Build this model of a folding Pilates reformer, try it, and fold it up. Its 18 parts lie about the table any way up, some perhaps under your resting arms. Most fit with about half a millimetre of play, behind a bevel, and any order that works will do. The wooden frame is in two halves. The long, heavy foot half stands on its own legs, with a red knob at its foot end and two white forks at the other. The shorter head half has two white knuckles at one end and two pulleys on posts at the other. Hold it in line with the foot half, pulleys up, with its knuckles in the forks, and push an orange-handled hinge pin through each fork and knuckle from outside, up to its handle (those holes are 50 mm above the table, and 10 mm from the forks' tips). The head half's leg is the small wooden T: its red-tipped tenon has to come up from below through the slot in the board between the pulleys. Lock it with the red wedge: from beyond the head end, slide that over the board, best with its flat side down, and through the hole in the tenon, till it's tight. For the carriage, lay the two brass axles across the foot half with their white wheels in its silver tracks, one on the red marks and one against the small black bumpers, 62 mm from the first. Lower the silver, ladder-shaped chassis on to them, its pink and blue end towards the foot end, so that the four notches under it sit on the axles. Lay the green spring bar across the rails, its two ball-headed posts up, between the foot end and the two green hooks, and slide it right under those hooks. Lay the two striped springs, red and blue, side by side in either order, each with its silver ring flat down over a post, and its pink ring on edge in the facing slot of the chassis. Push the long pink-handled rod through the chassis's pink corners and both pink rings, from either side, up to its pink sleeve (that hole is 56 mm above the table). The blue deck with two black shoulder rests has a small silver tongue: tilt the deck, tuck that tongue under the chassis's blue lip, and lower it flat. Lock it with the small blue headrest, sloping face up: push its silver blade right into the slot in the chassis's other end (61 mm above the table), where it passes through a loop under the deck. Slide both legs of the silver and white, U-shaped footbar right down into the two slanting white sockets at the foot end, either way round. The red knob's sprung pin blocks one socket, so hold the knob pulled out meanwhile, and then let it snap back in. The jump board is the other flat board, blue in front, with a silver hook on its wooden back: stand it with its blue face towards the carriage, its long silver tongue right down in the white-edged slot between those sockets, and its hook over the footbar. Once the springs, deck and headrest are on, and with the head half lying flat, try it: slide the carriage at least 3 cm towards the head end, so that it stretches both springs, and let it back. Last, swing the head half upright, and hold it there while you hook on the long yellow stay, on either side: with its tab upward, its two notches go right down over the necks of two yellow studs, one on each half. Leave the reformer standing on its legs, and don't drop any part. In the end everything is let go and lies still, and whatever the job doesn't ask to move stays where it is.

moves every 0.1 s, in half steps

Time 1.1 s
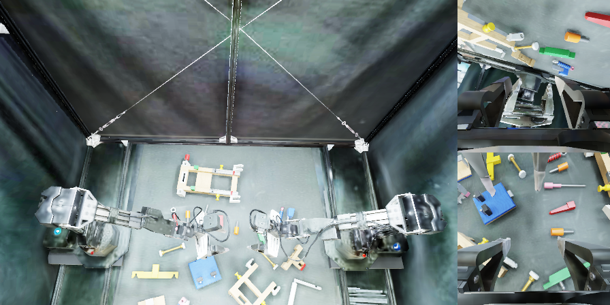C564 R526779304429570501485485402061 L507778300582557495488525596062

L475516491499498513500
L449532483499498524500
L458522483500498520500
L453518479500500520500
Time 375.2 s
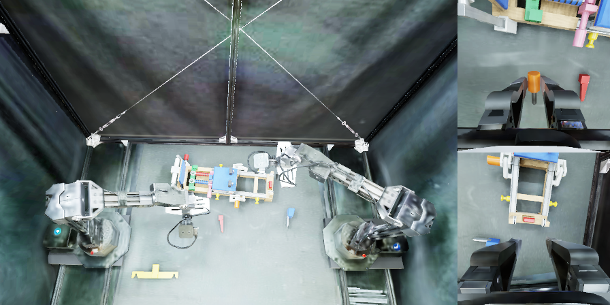C564 R551758358484598513501514401031 L473788333502599511600497506016

R551500559500526500500 L533430527486498489490
R538498544500518500500 L521450521490498493490
R530500533500514500500 L534462525490500490490
R525500528500512500500 L549468533487504487490
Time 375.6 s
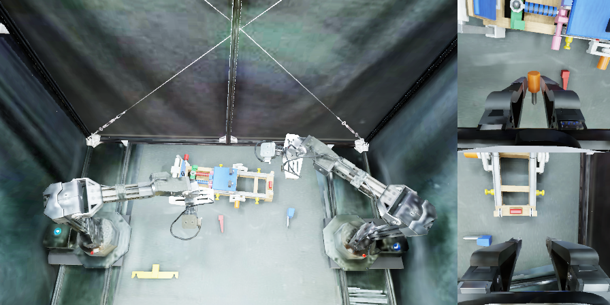C564 R557758365486598515491514401031 L479779336509600504600491504016

R528502528500512500500 L564468541486504483490
R523500523501510501500 L541480533489500489490
R514500514 L542486534490500487490
R507500507 L551488542490504484490
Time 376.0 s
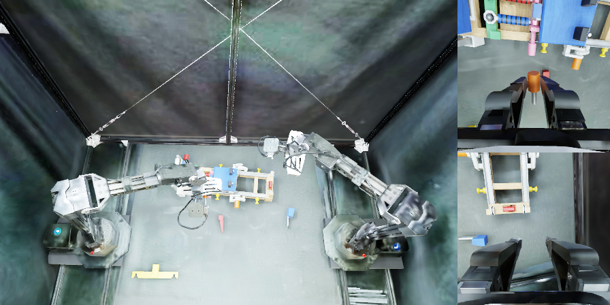C564 R559757368486598516487514402031 L488775342517598497598483501016

R508502503 L561486552490504482490
R508502503 L542492542493500487490
R507500504 L541490544494502486490
R506500503 L549484550493504482490
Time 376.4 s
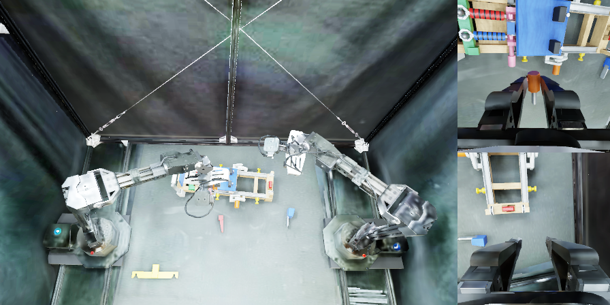C564 R559757368486598516486514402031 L497772349526596492596474499016

R507502501 L557482562493504479490
R504502499 L538488550496500484490
L535486550496500484490
L541482555497504480490
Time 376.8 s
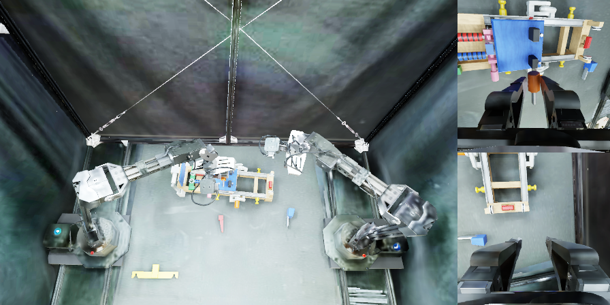C564 R560758368486598516486514402031 L505770357536593489593464496016

L547480569497504477490
L530486555497500483490
L527492558499500484490
L534492565500502480490
